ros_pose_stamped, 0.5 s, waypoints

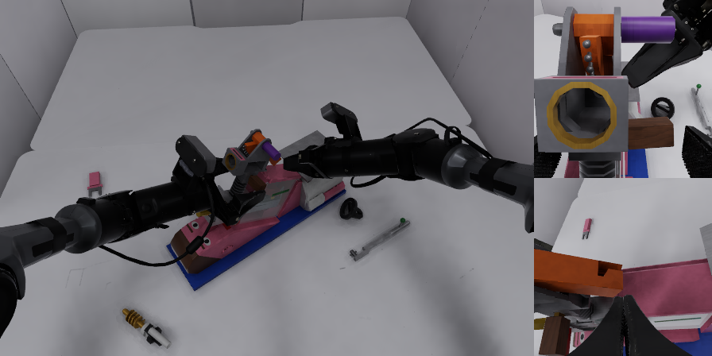R 452 -44 185, 41 77 -48, 39 -63 -67, 0. L 417 43 188, 49 -80 -33, -85 -52 0, 81. Camera 7 37 688, 63 -5 -77, -8 -100 0
right_pose: {position: {x: 0.4523, y: -0.0439, z: 0.1846}, orientation: {x: -0.856, y: -0.090, z: -0.284, w: 0.421}}
right_gripper: {position: 0.0000}
left_pose: {position: {x: 0.4165, y: 0.0431, z: 0.1876}, orientation: {x: 0.711, y: -0.399, z: 0.506, w: 0.282}}
left_gripper: {position: 0.0806}

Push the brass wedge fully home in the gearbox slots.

right_pose: {position: {x: 0.4525, y: -0.0439, z: 0.1853}, orientation: {x: -0.856, y: -0.091, z: -0.283, w: 0.423}}
left_pose: {position: {x: 0.4170, y: 0.0438, z: 0.1863}, orientation: {x: 0.711, y: -0.399, z: 0.506, w: 0.282}}
left_gripper: {position: 0.0501}
